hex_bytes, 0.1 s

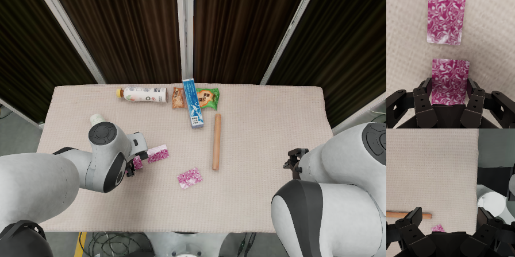R 253 606 102, 0 100 2, -5 2 -100, 85. L -229 877 227, -3 100 2, 39 3 -92, 54. Camera 914, 1 92 39, 100 -1 0

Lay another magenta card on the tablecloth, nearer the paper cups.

8008008008008008000007938108117FC80580C7CD
